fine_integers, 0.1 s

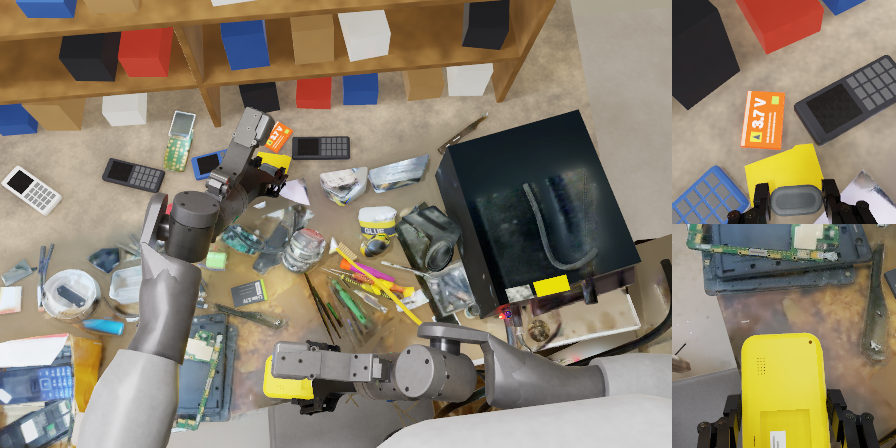R 194 126 50, 11 63 -77, 98 -18 -1, 60. L 535 151 32, 60 -36 -71, -52 -86 0, 37. Camera 132 83 931, 31 -3 -95, -11 -99 0
19377,12615,4956,-19923,-16647,-7192,6010,53525,15133,3188,26313,-7337,10848,3660

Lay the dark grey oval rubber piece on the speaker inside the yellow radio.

19694,12488,6443,-19967,-16619,-7261,5159,53318,15142,4784,26300,-7310,10883,3128
